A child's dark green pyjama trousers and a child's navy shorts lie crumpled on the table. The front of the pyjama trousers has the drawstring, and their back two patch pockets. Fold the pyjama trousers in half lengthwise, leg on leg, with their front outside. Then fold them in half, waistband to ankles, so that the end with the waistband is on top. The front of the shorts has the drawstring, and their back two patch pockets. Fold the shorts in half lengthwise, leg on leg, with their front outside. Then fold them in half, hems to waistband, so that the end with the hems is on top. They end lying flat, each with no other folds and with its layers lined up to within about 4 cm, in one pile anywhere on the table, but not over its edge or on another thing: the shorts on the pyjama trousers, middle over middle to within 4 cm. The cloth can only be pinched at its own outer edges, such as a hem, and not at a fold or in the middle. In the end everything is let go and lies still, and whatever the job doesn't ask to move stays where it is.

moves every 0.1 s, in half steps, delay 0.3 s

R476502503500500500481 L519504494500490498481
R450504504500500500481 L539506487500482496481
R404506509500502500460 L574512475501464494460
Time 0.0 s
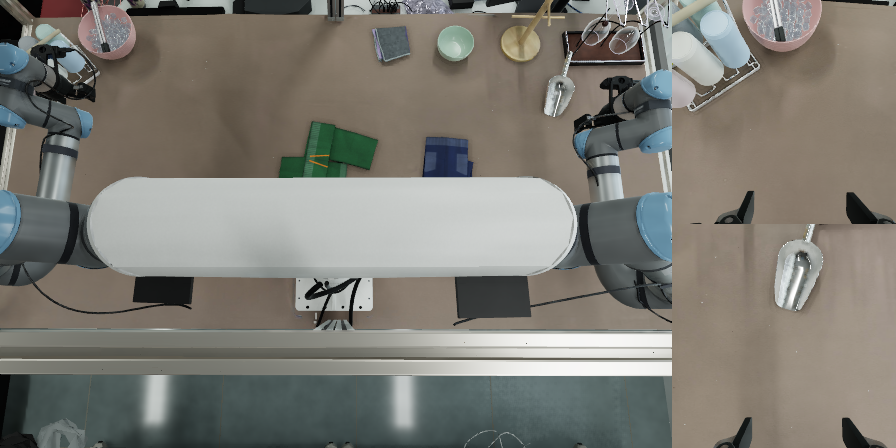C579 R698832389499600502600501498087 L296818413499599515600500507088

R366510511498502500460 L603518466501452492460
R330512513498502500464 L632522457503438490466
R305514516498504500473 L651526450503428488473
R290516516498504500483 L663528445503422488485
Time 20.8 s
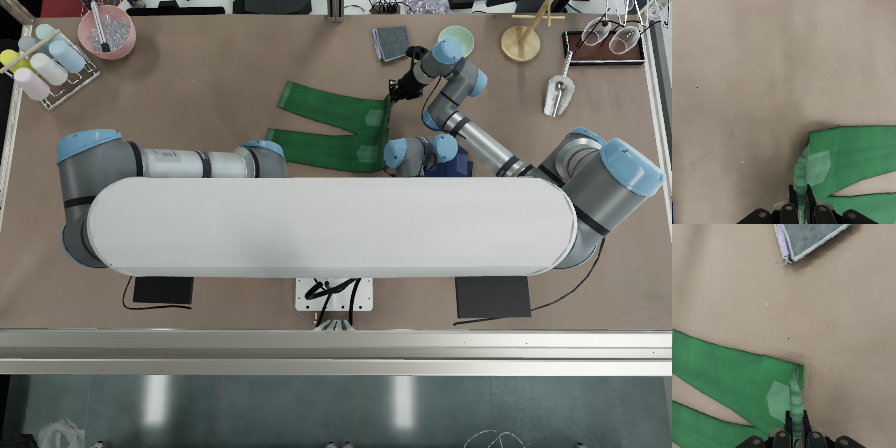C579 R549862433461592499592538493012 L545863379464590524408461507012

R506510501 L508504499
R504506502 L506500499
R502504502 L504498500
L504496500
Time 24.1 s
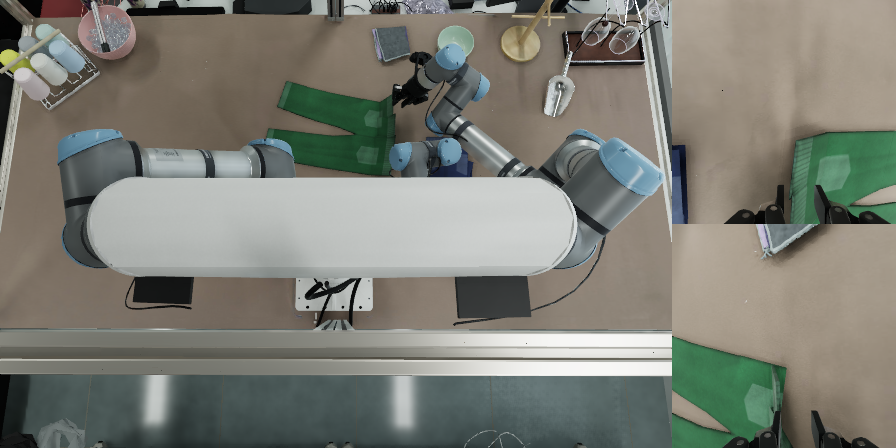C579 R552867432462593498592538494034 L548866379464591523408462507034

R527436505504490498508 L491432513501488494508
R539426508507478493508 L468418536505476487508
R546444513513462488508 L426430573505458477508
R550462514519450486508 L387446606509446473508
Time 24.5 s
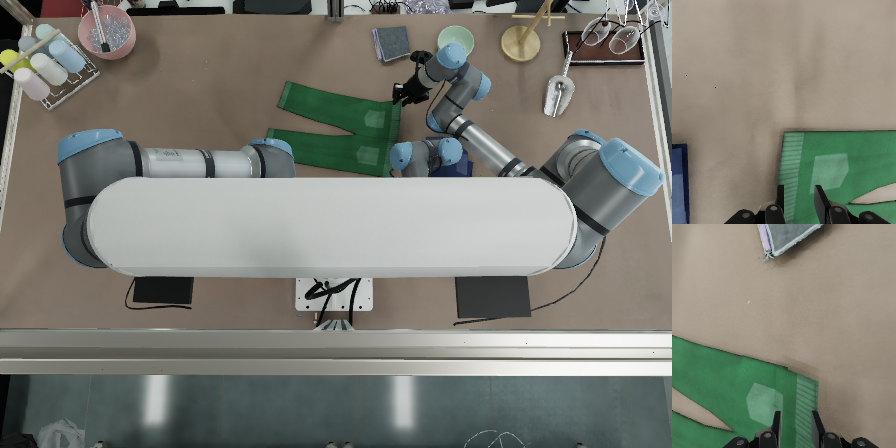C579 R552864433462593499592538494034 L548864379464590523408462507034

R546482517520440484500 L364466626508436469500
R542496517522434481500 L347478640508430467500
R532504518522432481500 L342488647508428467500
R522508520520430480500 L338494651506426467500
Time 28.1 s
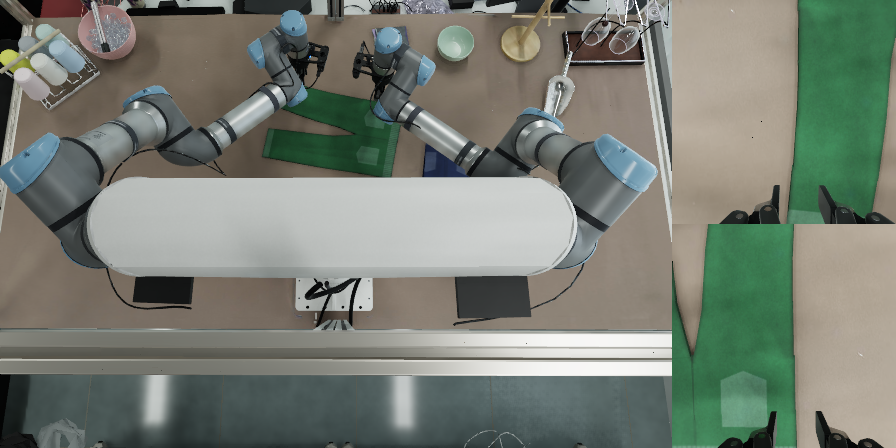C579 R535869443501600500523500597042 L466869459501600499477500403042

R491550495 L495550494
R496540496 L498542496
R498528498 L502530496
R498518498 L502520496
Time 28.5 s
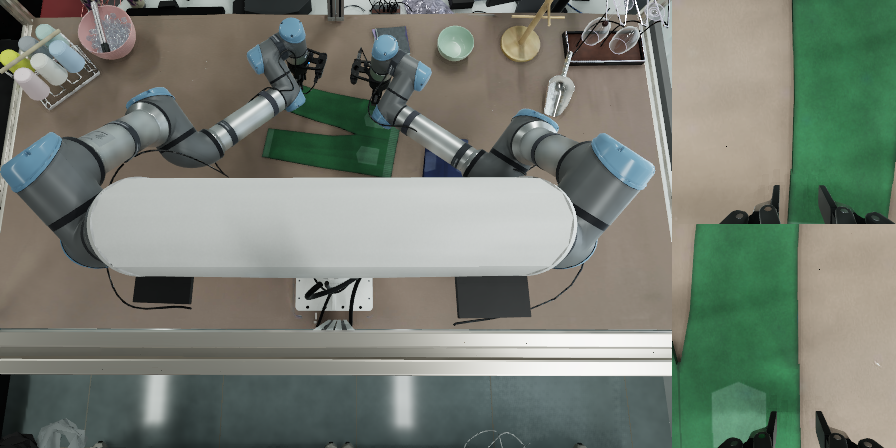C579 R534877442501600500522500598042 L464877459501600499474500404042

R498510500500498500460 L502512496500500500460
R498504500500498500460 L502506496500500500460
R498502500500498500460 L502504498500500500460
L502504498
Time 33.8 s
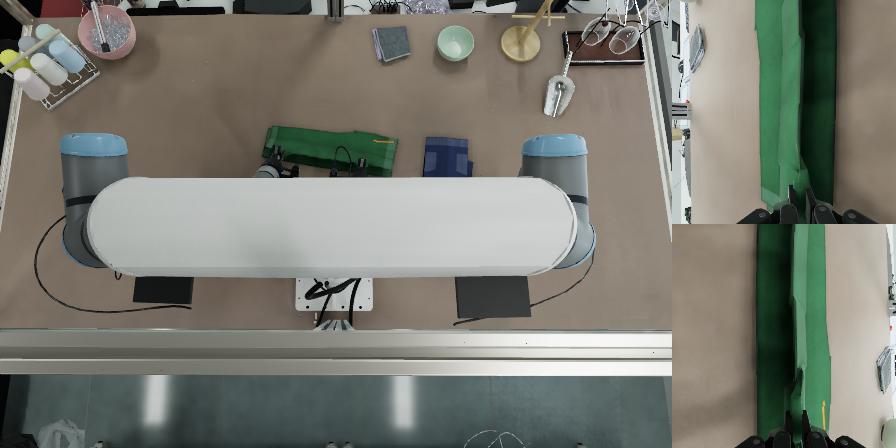C579 R519871377512571569511429570012 L448871390514571569487570430012

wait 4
R500498500500500500522 L498498502502500500522
R500498500500500500522 L498498502502500500522
R500500500500500500522 L498500502500500500522
R500500500500500500522 L498500500500500500522
R500500500500500500518 L498502500500500500515
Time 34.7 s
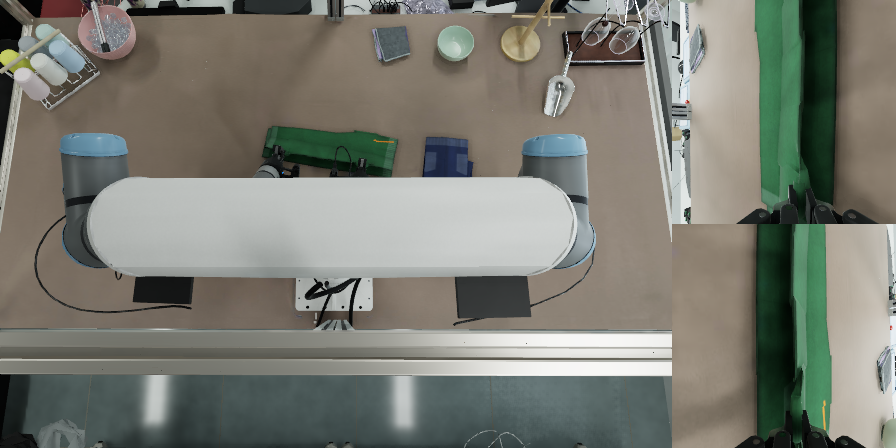C579 R519871378512571569511430570012 L448871390514571569487570430012

hold
hold
hold
hold
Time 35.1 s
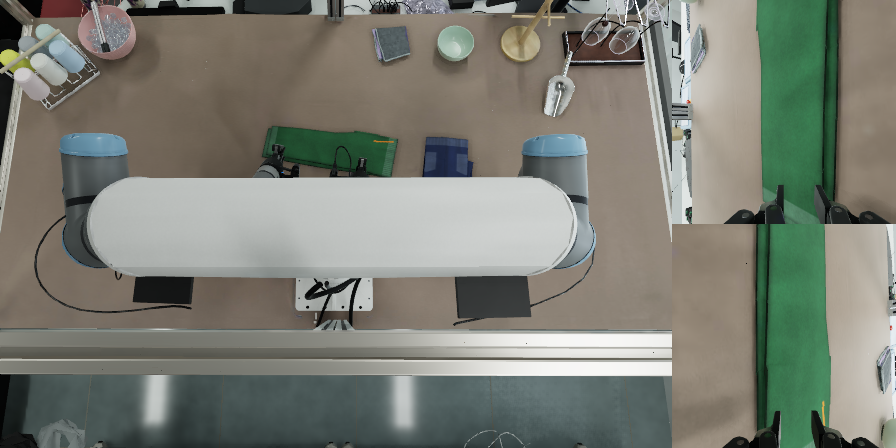C579 R519871378512571569511430570033 L448871390514571569487571431034

hold
hold
hold
hold
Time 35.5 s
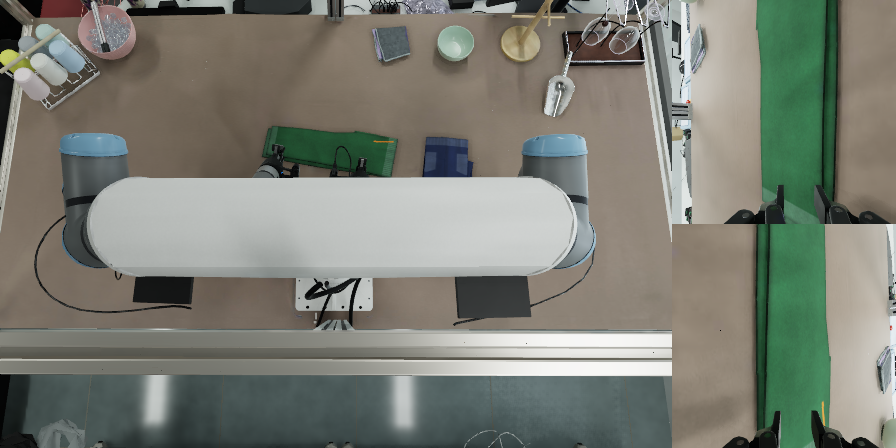C579 R519871378512571569511430570034 L448871390514571569487571431034

R498478486 L498478486
R495458474 L497456474
R509438471498500500500 L510438465500516516505
R523426473494498501500 L525428459499532530505
R545434493490498501508 L546438466500552548508
R563444509486498502508 L564450475497568563508
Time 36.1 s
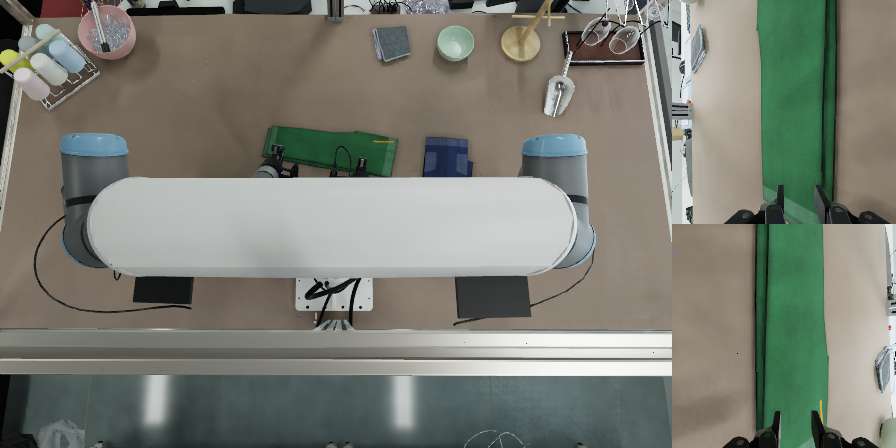C579 R519869377512571569511430570034 L448870389514571569487571431034

R575456524484498502508 L577464483498578571505
R583464535482500502508 L583472490497586575500
R585468539482500502500 L586476496497590575500
R587470542482500502500 L588478498497592575500
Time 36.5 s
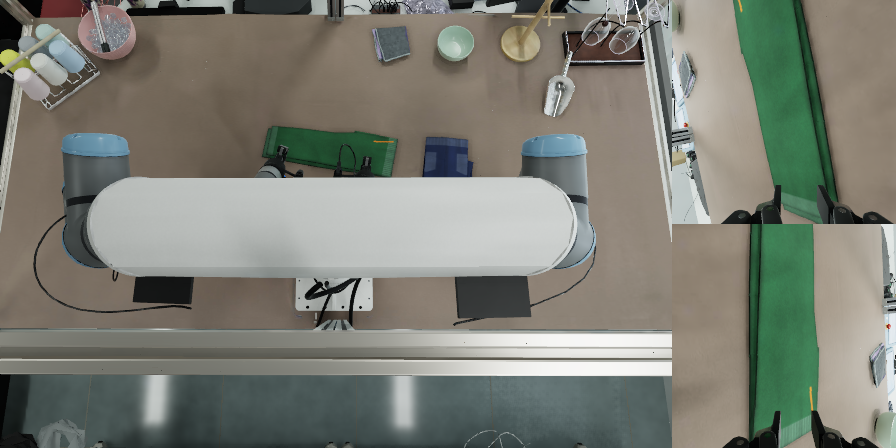C579 R524861375512573567511432573036 L452862385514574566462566435040

R589472542482498502500 L588480498496594573500
R590472544482498504500 L588482498496596573500
R590472544480498504500 L588486498496598571500
R590474544480498504500 L589486500496598569500
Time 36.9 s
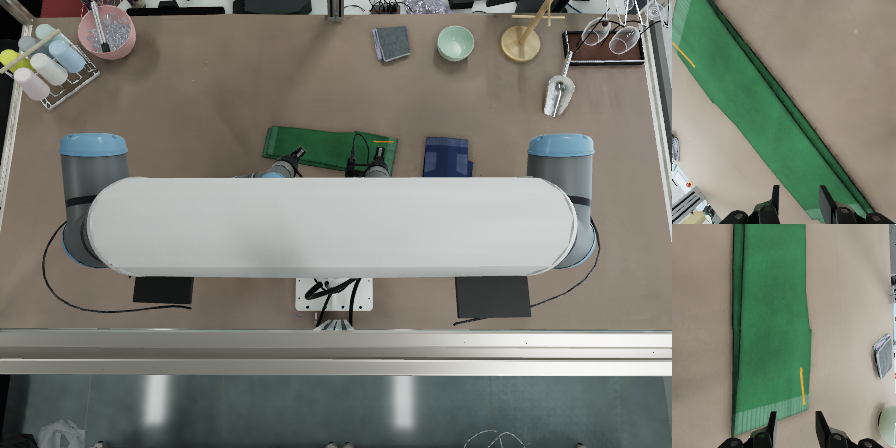C579 R534857379511578561511438577042 L462860384513579560423547456042

R590476544480498504500 L589488500496600567500
R590476546480498502500 L589488500495600565500
R590478546480498502500 L589490500495602561500
R590478546480500502500 L589492500493604559500
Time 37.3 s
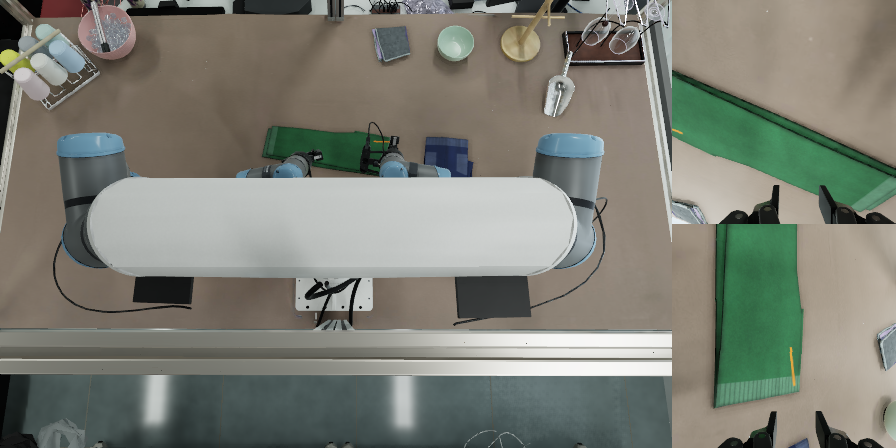C579 R545854385510583555512444582042 L473858384512584554402519491042

R592480546482500504500 L589492502492604557500
R592482546482500504500 L589494502492606557500
R592484548482498504500 L589496502492606553500
R592486548480498504500 L589498502492608553500
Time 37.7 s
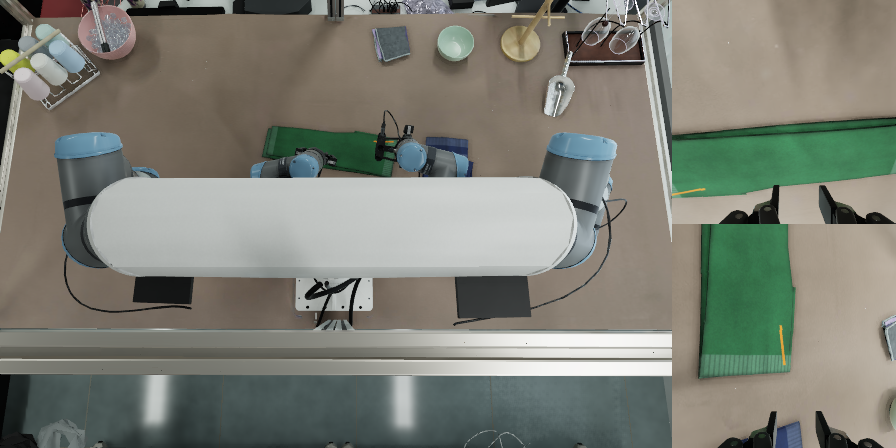C579 R556852390509587548511451587042 L483857384510588547406494533042

R592488550480498502500 L591500502492608549500
R592492550480498502500 L591502502491610547500
R592494550480498502500 L591504504491610545500
R592494550480498502500 L589504504491612543500
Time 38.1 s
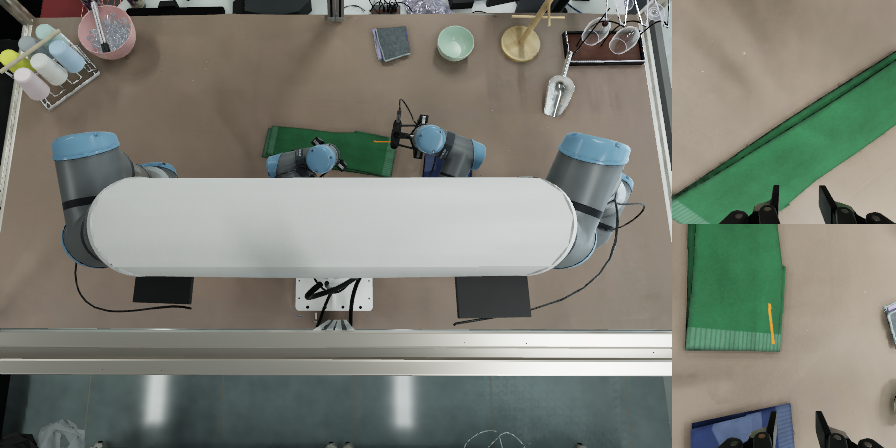C579 R568849397507591540512459591042 L495857384508592539437475574042

R595496552480498502500 L589506504491612541500
R595498552480500504500 L589508504488614540500
R595500552480500504500 L589510506488614536500
R595502552480500504500 L589510506488614534500
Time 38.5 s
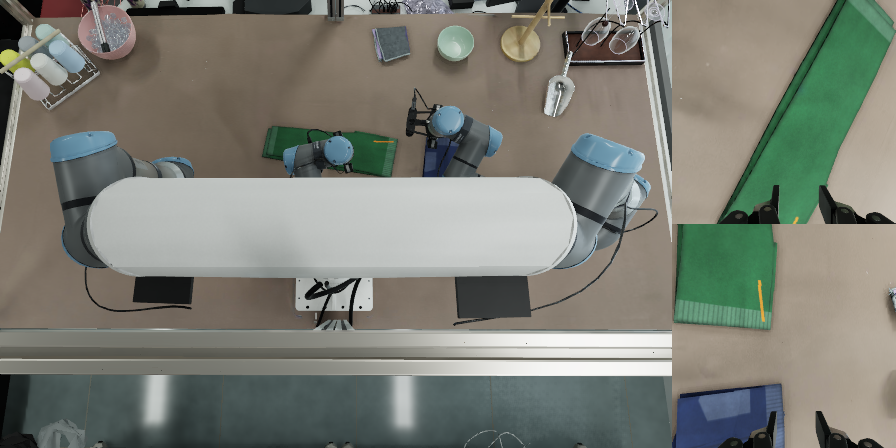C579 R578849402506594533511466593042 L505858384507594532476470592042

R595502552480498504500 L589512506488616532500
R595504554480498502500 L589514506487616530500
R593504554480498502500 L591516506487616526500
R593504554480498502500 L591516506487616524500
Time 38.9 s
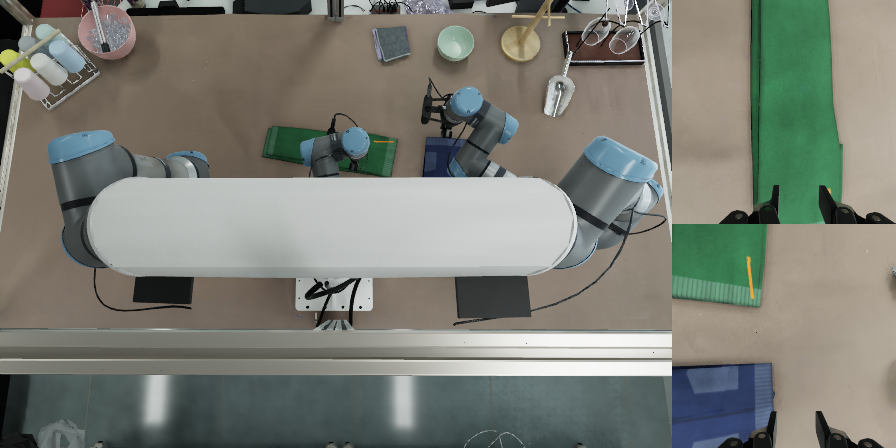C579 R589848408505597525512474596042 L515859384505597524526475593042

R593506554480498504500 L591518508486616522500
R593508554480500504500 L589518508484618520500
R593508556480500504500 L589518508484618518500
R593508556480500504500 L589518508484618516500
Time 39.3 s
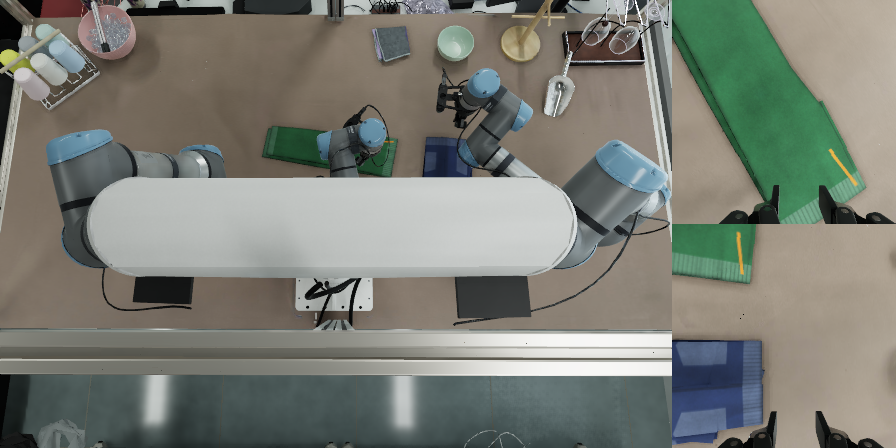C579 R600849414503598517511482598042 L526861385504599517569486571042

R591508554480498504500 L585518506485614512500
R586508550480498504500 L583518507485608510500
R573508544484498502500 L571516506487592508500
R563506537486500502500 L561512505489578505500
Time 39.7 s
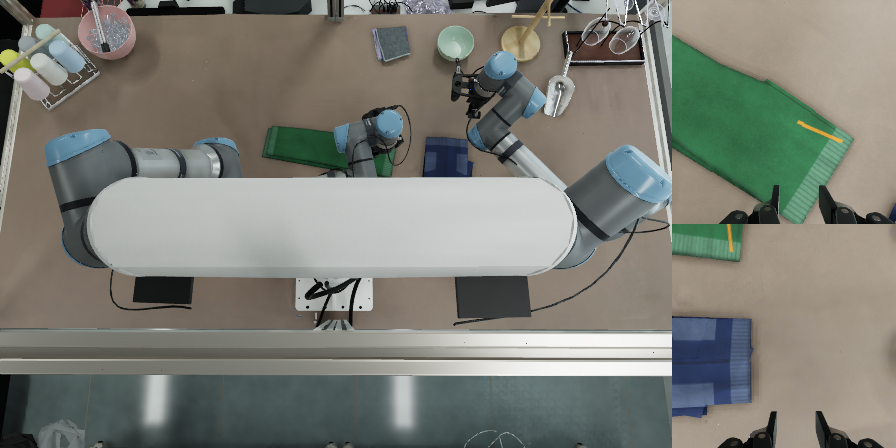C579 R612850421502600509511491599042 L536864386502600508595496530042

R543504525490500501500 L543506505492554503500
R526504517 L527502503494534501500
R515502510 L514500502496518500500
R507502505 L508498503498510500500
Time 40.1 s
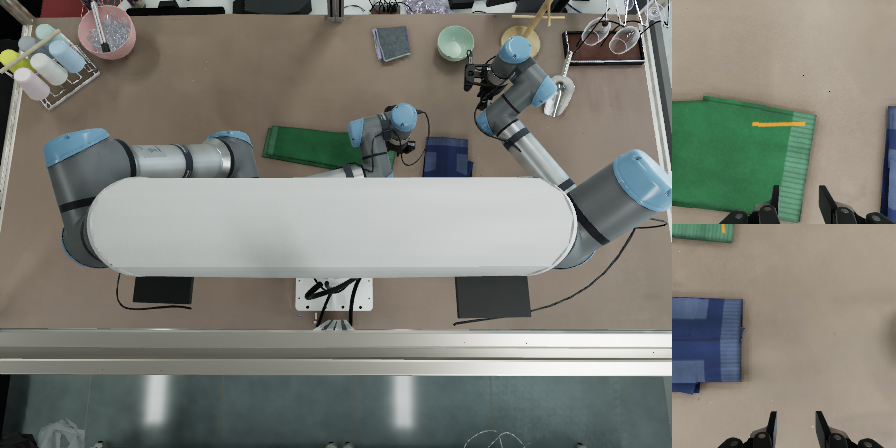C579 R621851426501600502510498599042 L545867386500600502600500490042

R504500504 L506498501
L504496502
L502496502
hold
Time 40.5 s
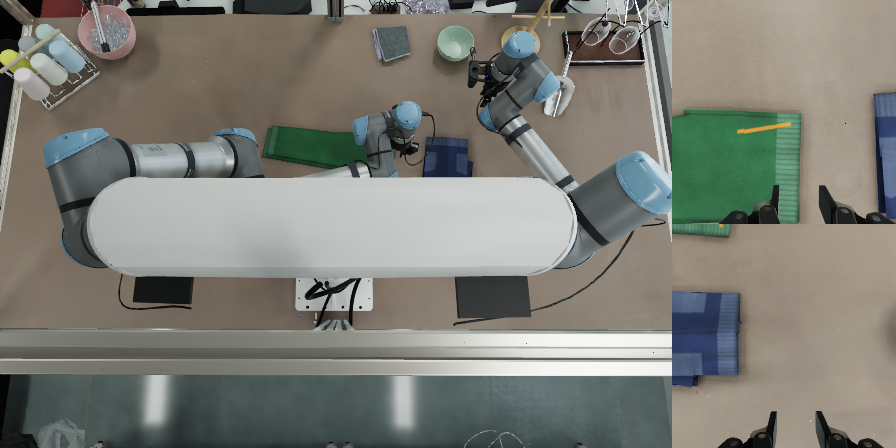C579 R623851428500600500510500599042 L547867386500600500598500479042

hold
hold
hold
hold
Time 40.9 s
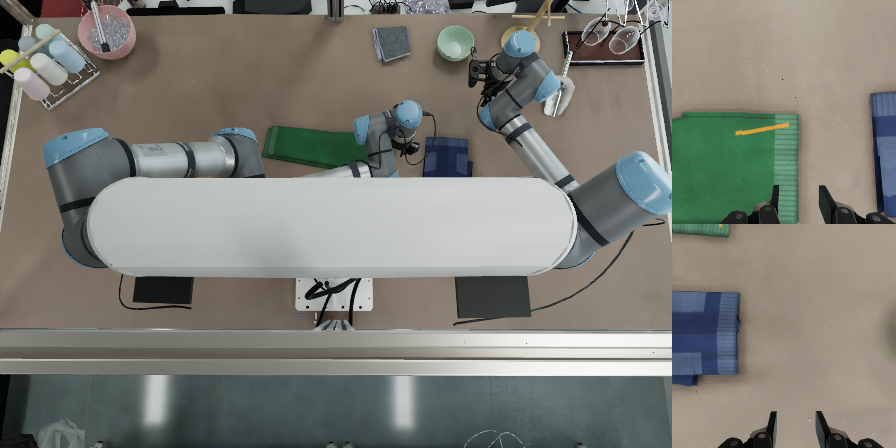C579 R624851428500600500510500599042 L547867387500600500598500478042

L500526502500496500500
L500554504
L501574506
L503584506500496500500
L502574502
L502564500
L502544498
L502528496
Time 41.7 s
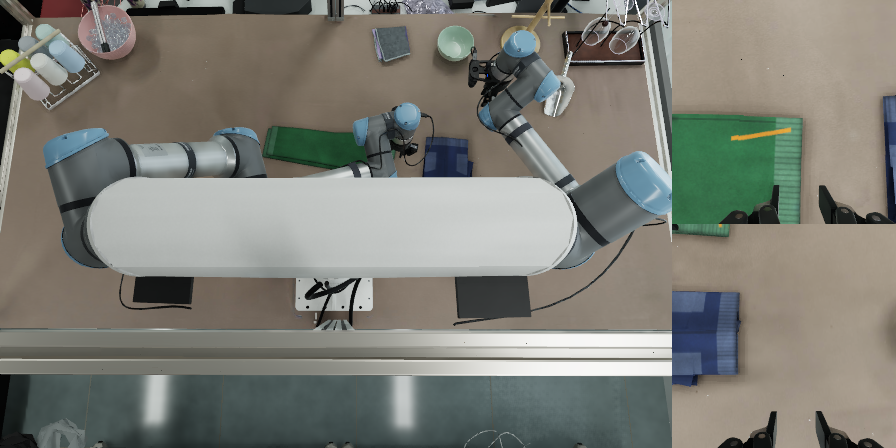C579 R624851428500600500510500599042 L547874388500600500598500480042

L502516496500500500460
L502510496500500500460
L502506496500500500460
L502504496
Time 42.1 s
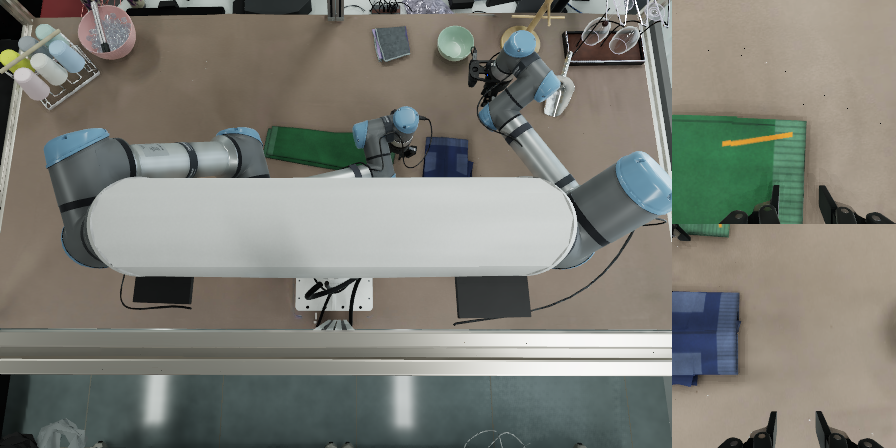C579 R624851428500600500510500599042 L547880388500600500598500481042

L500504496500500500469
L500502498500500500483
L500502498500500500488
L500502498500500500488
